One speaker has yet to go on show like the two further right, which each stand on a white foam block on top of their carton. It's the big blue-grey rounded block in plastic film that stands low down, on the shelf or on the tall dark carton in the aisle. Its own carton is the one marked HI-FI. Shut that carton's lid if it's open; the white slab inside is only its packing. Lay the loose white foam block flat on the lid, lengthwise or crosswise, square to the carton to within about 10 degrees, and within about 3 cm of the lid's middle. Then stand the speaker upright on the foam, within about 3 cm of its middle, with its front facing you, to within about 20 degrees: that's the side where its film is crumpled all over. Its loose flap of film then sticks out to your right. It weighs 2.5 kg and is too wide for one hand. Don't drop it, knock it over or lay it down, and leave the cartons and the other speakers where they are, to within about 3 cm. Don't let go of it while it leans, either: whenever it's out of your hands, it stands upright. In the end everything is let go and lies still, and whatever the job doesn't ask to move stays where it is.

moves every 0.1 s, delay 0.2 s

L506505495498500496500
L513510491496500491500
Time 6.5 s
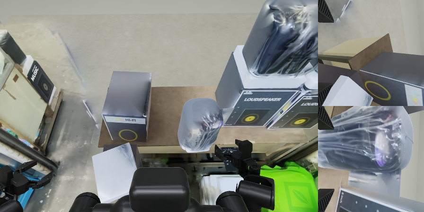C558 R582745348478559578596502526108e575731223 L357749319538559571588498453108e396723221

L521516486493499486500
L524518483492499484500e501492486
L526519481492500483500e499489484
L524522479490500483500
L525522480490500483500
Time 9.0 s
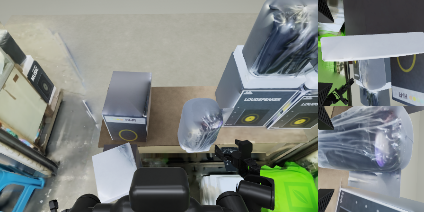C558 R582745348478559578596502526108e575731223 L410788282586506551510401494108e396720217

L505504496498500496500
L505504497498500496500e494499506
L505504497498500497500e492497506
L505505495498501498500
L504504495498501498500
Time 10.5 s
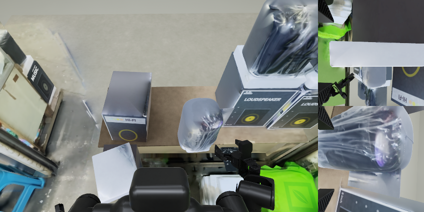C558 R582745348478559578596502526108e575731223 L414792278586500551500400499108e392720221

L506500503499502500492
L513499506500505500493
L520498509501508500482
L524499511500509500485
L521498510500508499483
L518498508501507500489e492498510
L510499505500504500460e492497507
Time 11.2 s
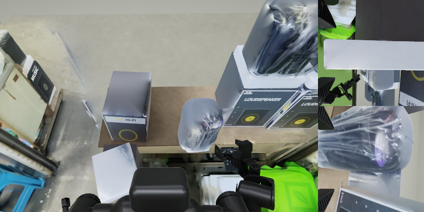C558 R582745348478559578596502526108e575731223 L422792281591500542500400500091e392720222

L504499500500502500460
L501500500500500500464
L501500500500500500482
L500500500500500500482
L500500500500500500482
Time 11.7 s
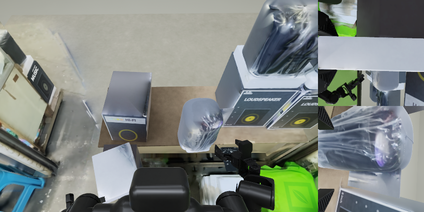C558 R582745348478559578596502526108e575731223 L426791283593500537500400500059e390719224

L500494500
L500488500
L499478501
L499473501
L499482499
L499494499
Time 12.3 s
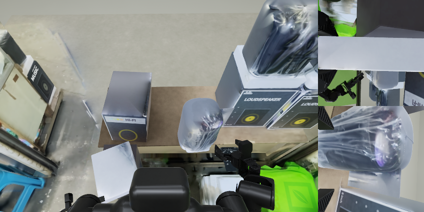C558 R582745348478559578596502526108e575731223 L426786283593500538500400500059e388716221

hold
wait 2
L509487501503501499490
L518476501505502498490
L527463500508503497490
L532457500509504497490
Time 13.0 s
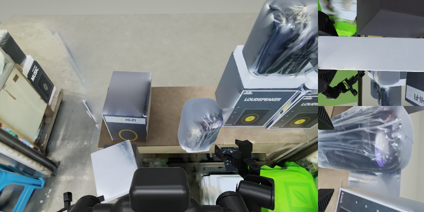C558 R582745348478559578596502526108e575731223 L428780283593499537500400498059e387712217

L534453501509504497490
L534452502509503496490
L534452503509502496490
L533452505508501497490
L533453509507500498490
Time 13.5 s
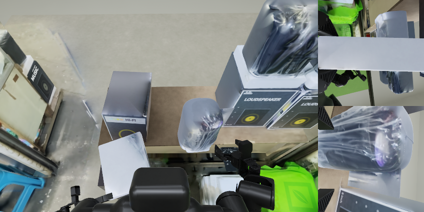C558 R582745348478559578596502526108e575731223 L444758285595489531494402483059e389706209

L533454512507499497490
L533456518506497497490
L533459522505495498490
L532461529504493498490
L531464534502492498490e526521496
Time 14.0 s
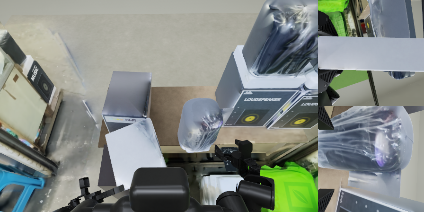C558 R582745348478559578596502526108e575731223 L461736292593482532491404473059e395705202

L525472532501492498490e524521500
L519477529501492498490
L517482528499493499490
L511487517500496499490
L510488518500495499490
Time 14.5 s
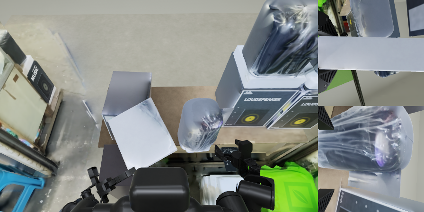C558 R582745348478559578596502526108e575731223 L474723308587481545494404471059e405713201

L512488527498493500490
L514483531498493499490e508515511
L509487520499495499490e500508508
L509489519499495498490
L510489527498493499490
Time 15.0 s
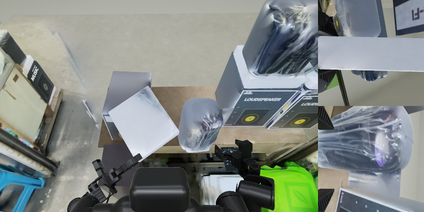C558 R582745348478559578596502526108e575731223 L479717321581483556497404474059e410720205

L512484532498493498490
L508487520499496498490e499510513
L507488521499495498490e497509514
L509490528497493499490
L511485532497492498490
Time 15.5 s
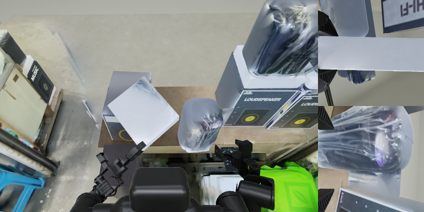C558 R582745348478559578596502526108e575731223 L482713334574485565499402478059e413726210

L507488521499495498490e503511516
L506488521499495498490e499510518
L508490528497493499490
L510486533498491499490
L507490521499495499490e504511521
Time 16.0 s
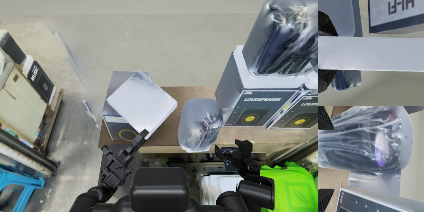C558 R582745348478559578596502526108e575731223 L485710348565488575501401484059e417732219

L507491521499494498490e501509522
L508492529497491499490
L511488532497490498490
L510487533498488498490e531512531
L510488534498486498490e532510534
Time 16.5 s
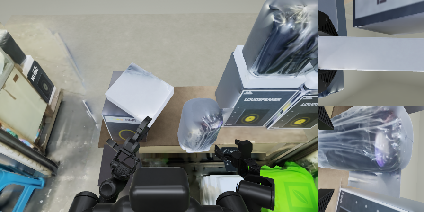C558 R582745348478559578596502526108e575731223 L488705362552492585502401489059e426739230

L512489524498490499490
L510493523498489498490
L505498526497486498490e519503534
L508499518498491499490e506502532
L507500513499493500490
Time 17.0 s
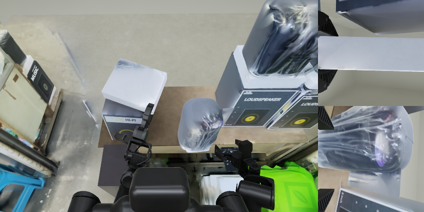C558 R582745348478559578596502526108e575731223 L489702378529495596502400495059e442743243

L501505513498491499490
L502505512499491499490e502499528
L503503510499493500490e499499527
L504501505500497501490
L502500504500498501490
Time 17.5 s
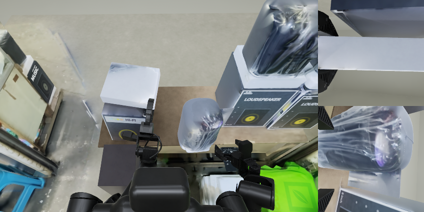C558 R582745348478559578596502526108e575731223 L489704385512499599500400499059e445743257

L499502504500497500490e497498515
L499502505500496499490e495498519
L501501504500497500490
L502501503500498501490
L500501503500497500490e497497515
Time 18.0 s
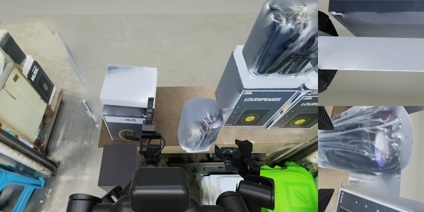C558 R582745348478559578596502526108e575731223 L488705387506500600500400500059e444743265

L499502503500497500490e494497519
L502499502
L503499501
hold
hold
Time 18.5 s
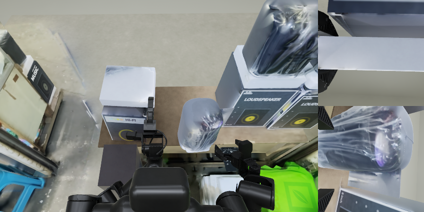C558 R582745348478559578596502526108e575731223 L488706389502500600500400500059e443742269

hold
L501506500
L501513500
L500515499
L500513499e486498512
L500508499e484496518
L503503500
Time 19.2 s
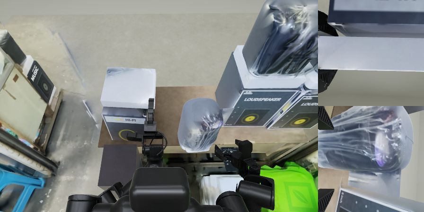C558 R582745348478559578596502526108e575731223 L488711389502500600499400500059e442742269

L503502500500501500530
L501502500500500500530
L500501500500500500525
L500500500500500500511e498499504
hold
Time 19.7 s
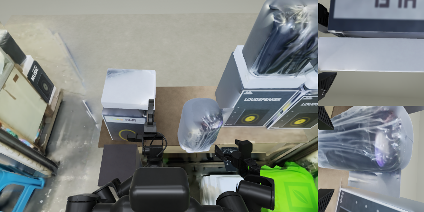C558 R582745348478559578596502526108e575731223 L488712389503500600500400500081e439741273

hold
hold
hold
L501501491500500500506
L502501482500500500506
L503500477500500500513
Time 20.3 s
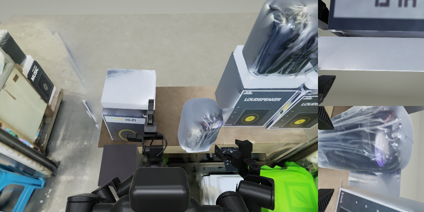C558 R582745348478559578596502526108e575731223 L488712388502500600500400500088e438741273

L502500479500500500511e493500498
L502501483500500500508e491499503
L503497487
L502497492
L500499493500501499506
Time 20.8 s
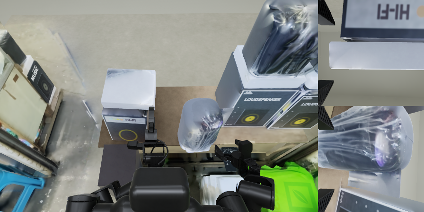C558 R582745348478559578596502526108e575731223 L489713379502500600501400500102e436742271

L500500492500500499505e495499505
L501499492500500500505e495498507
L502497495
L500499495
L500498495
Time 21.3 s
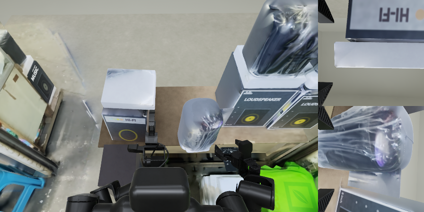C558 R582745348478559578596502526108e575731223 L489713376502500600500400500107e435741272

L501500494
L500499495e497498506
L500499497e497498508
L501497500
hold
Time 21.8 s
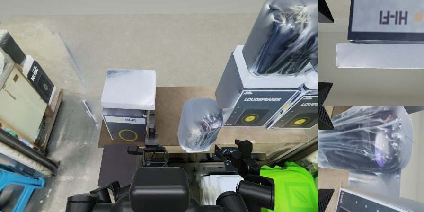C558 R582745348478559578596502526108e575731223 L490713373502500600500400500107e434741272

hold
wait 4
L509499501500502502500e500499505
L531498504499508508500e500495517
L557498505499514517500e499488533
L569501505500517525500e498481545
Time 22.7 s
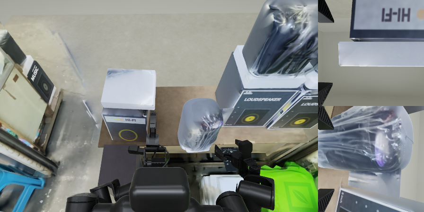C558 R582745348478559578596502526108e575731223 L493712374506500600503400500107e434740276

L568508505501516532500e497475550
L554514506502512535500e497471549
L536516508503508534500e497470544
L519514510503504528500e496473534
L507508509503501518500e498482521
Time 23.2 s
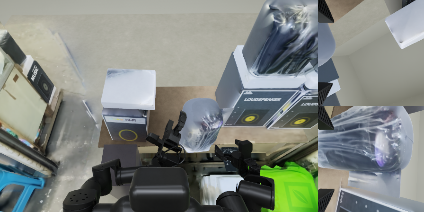C558 R582745348478559578596502526108e575731223 L524717376527512596551414496107e433730295

L501503505502500508500e499492509
L499502501
hold
hold
hold
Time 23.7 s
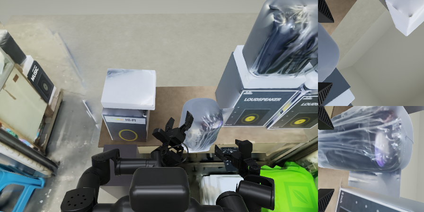C558 R582745348478559578596502526108e575731223 L527720379527515595568427492107e432723304

R499501500e501500500
R498502500500499501500e503498499
R495504499499497502500e507497497
R496506499499496502500e510495496
R495507499499496503500e513493495
R494509498498495505500e515491494
R494508497499495506500e518489493
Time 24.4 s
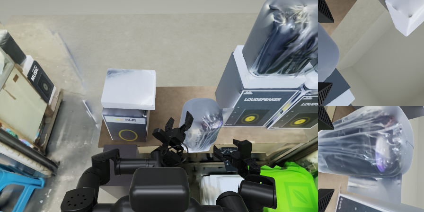C558 R579747348472558576595505531108e578730222 L527720379526515595568427492107e432723304

R494506497499495507500e519487492
R495505495498496508500e521486493
R498500497499497509500e522485494
R501497497499498511500e522483494
R504494499499499512500e523482495
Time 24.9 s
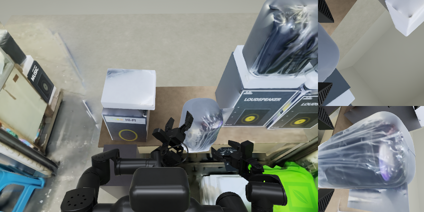C558 R574748347456554572590519540108e587724219 L527720379526515595568427492107e432723304

R507490501500500512500e523480495
R510486503500502512500e523479496
R515484504500504513500e522479497
R518480507500505513500e521479499
R522479509500506513500e521479501
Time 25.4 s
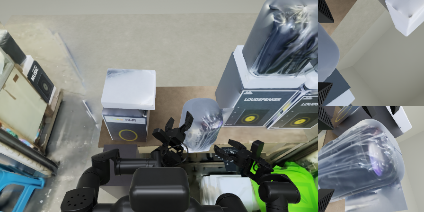C558 R574742348444541572582540541108e599715217 L527720379526515595568427492107e432723304

R525476511501506512500e520479502
R528477512500507512500e518480503
R529477514500508512500e516481504
R529478514501508511500e514483504
R529480513500508509500e513484504
